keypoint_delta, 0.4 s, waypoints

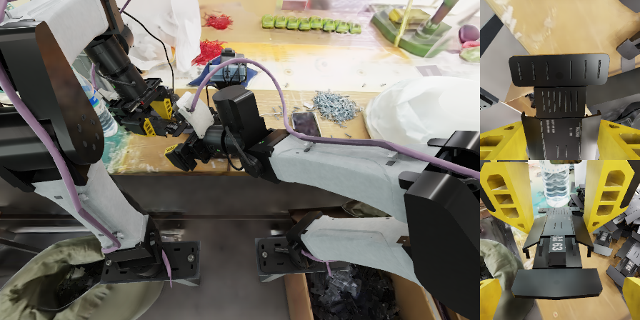R -117 415 314, -82 43 38, 43 2 90, 89. L -175 405 340, 31 94 -16, 43 2 90, 48. Camera 1272, 3 85 52, 100 -3 0

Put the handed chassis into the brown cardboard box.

R498485502492486498494483507 L500500501480500461517501538
